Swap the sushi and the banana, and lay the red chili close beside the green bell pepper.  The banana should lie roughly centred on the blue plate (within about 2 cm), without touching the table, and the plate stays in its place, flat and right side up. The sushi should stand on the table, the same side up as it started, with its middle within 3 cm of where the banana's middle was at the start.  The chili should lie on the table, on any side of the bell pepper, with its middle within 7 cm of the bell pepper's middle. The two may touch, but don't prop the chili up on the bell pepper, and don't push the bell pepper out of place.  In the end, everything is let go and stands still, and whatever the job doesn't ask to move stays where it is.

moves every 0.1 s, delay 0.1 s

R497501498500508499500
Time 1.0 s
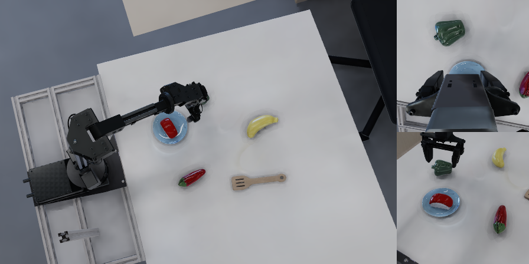C581 R491843319486599496451497587056

R492500496500516498500
R491501494501518498500
R492500493501518498500
R493500494501519498500
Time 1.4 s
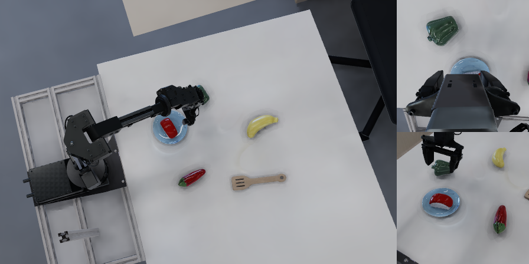C581 R488845317486599497468498595056

R492500494500519498500
R492500493500519497500
R491500493501519497500
R491500494500519498500
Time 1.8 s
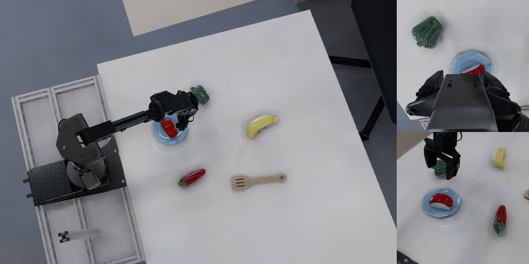C581 R486846315489599500492499600056

R492501494500519498500
R493502494500518498500
R492502494500518498500
R492503494500519498500
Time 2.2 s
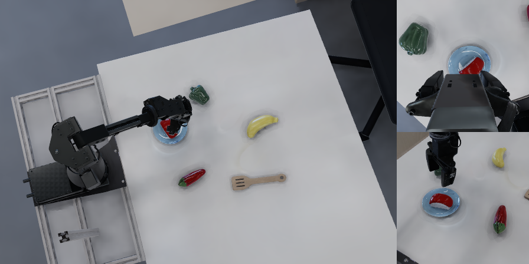C581 R483847312492600502524500597056

R492503494499518498500
R493504494499518498500
R493505495499519498500
R494506496499518498500
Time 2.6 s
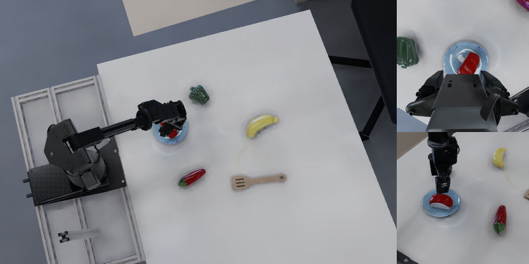C581 R480849310494600503551500586056

R495507495499517498500
R495507497498516499500
R496507498498515499500
R497505499499510499500
